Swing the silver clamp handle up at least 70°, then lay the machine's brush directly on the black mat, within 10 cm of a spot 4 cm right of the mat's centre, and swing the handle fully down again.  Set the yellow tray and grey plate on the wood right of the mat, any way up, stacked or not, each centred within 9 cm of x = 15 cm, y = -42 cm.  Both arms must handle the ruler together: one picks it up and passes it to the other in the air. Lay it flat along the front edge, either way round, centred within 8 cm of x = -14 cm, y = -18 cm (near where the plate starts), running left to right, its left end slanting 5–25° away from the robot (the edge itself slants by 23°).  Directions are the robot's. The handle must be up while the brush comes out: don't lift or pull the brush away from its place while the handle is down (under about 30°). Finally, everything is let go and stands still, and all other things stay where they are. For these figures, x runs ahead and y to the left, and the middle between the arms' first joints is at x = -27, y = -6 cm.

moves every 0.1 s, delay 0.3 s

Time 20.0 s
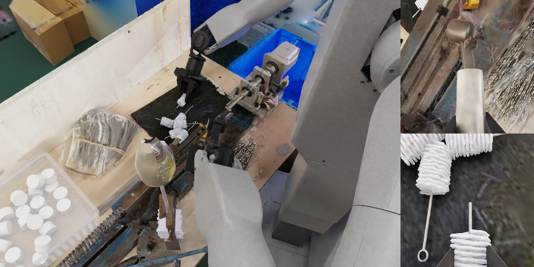C555 R483728444467570437412501548025e596641502 L501693361487586550597522488019e527628228

hold
hold
hold
R500487499500499500500 L503502500501495498500
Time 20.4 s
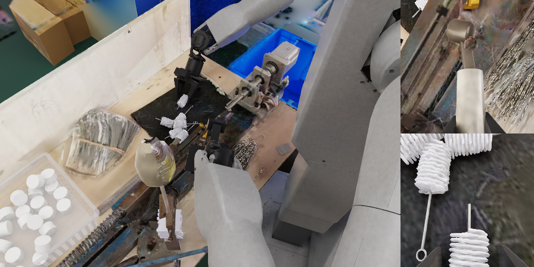C555 R483728444467570437412501547043e596641502 L501693361487586550597522488019e527628228

R500474500 L506504500502489497500
R504459495500491500500 L510506501505482495500
R504449494501486501500 L514509501506478493500
R505459484501482502500 L517512502508475490500
R511474474500479502500 L520514504509472489500
R517487465500478501500 L521516506511470487500
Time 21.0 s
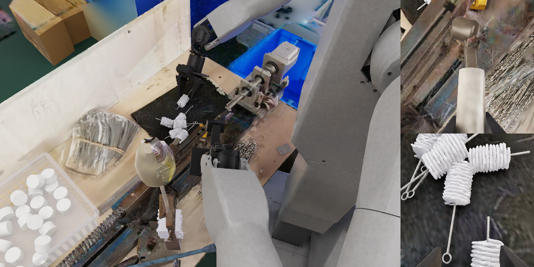C555 R486719441474570434408503540043e596638504 L503693360482585550598518504020e532631227

R521491460500478500500 L522517508513468485500
R520489459499478500500 L523519510515467484506
R517488461499478501500 L523520512517466483500
R510490469500482502500 L522520515519467483500
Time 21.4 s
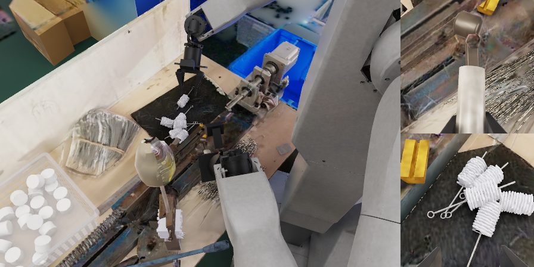C555 R491709432492571430401501512043e591634505 L507696361477582552595507530021e541637227

R507494475500485501500 L521520517521468483500e527517505
R505502485500489500500 L519519519522471484500e524515506
R504508491500492500500 L512515518520477487500
R501507497500496501500 L508512515516483491500
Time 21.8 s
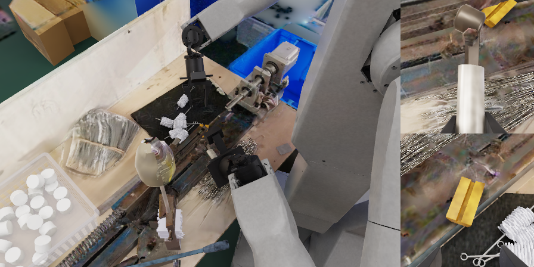C555 R499706417512570430401501484043e585636503 L512699364471576558581487557021e552644228

R499502500 L507511515514486493500
L507511513511489494500
L505510511509491495500
L505509510508493496500
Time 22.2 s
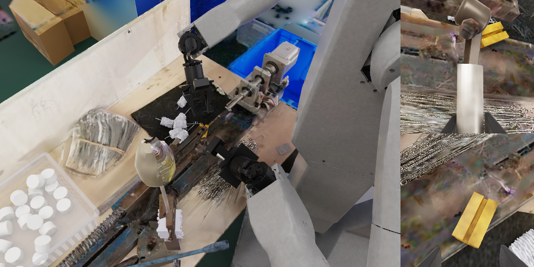C555 R501708413519570431403501474043e581638501 L516703371463565567558460571021e561649230

L504508509507494497500
L504508508506495497500
L504508508505495497500
L504506508505495498500
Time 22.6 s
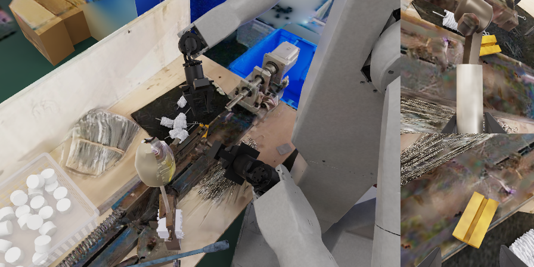C555 R501708413519570431403501474043e581638501 L517704374457558570548449572021e567653233

L503506507505495499500
L503506505503497499500
L504505505
L504504506
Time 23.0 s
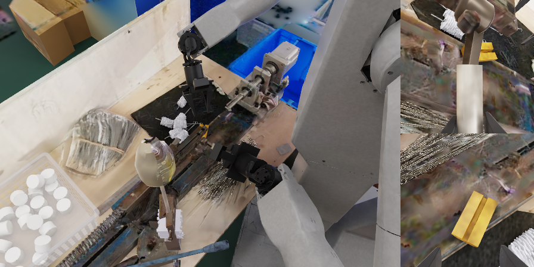C555 R501708413519570431403500474043e581638501 L517704376453554570542444571021e570655235

L504504506
L504504506
L504504506
L504503506
L504503506
L504504506
L504504505
L504504506
L504504506
L504504506
L504503506
R501502498501505500510 L504503506502500499531
R501505496502509500510 L504503506502500499531
R504509493503515499506 L504506503500500498520
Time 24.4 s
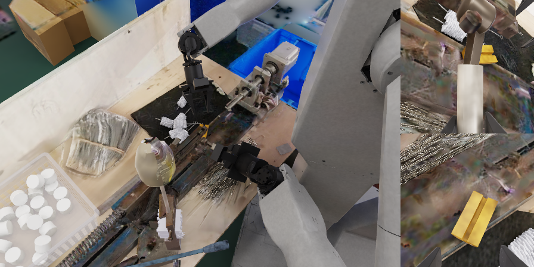C555 R501708413519570431403500474043e582638501 L517704376451553570541444571021e572656236

R508513488503518499500 L503506500
R512518484503519498500 L505500493
R512519483503518498500 L509494488
R509520483502514498500 L515489480
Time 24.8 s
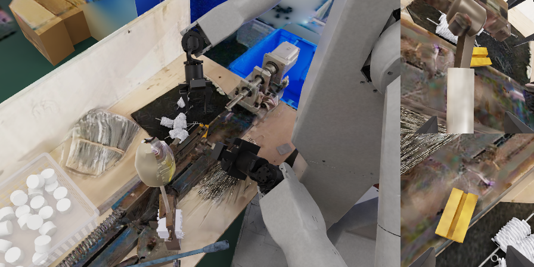C555 R497709413506573432401498490052e584638502 L517704378452551571541442570050e572656236

R506518482501511498500 L520485474
R504514484501507499500 L518487476
R503511486 L516490480
R502506492 L509495489
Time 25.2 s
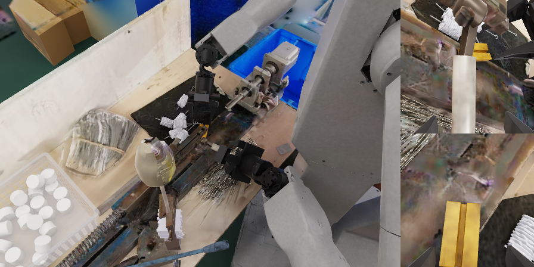C555 R500716408491576436401499514052e591641501 L520701374451551571540441570050e572652232

R501503496 L505499495
R502502499 L502501498
R502502499
R502502499
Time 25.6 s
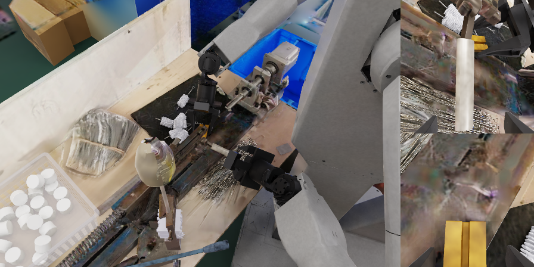C555 R501719403489576436402500517052e591644499 L524697368452552571541442570050e572644225

R502502499
hold
hold
hold
hold
